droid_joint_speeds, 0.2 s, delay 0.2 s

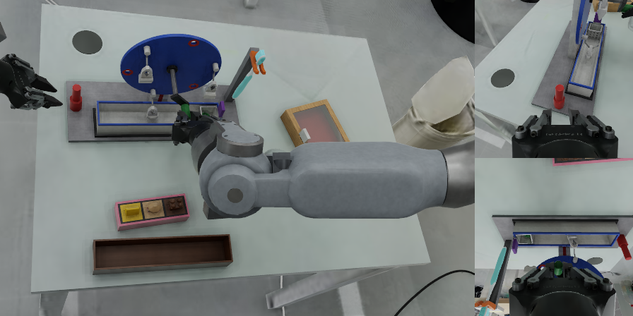R joints 18 72 -82 98 -56 -7 -67, 589 -4 137, 72 3 -70, -4 100 0, 14. L joints 8 -50 35 -45 -25 11 64, 657 215 66, 23 -61 -76, -94 -35 0, 29. Camera 161 195 880, 40 -33 -86, -13 -94 31

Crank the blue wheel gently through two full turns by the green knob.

[0.01, 0.00, 0.00, 0.00, 0.01, 0.00, 0.00, 0.70, 0.00, 0.00, 0.00, 0.00, 0.00, 0.00, 0.00, 0.72]
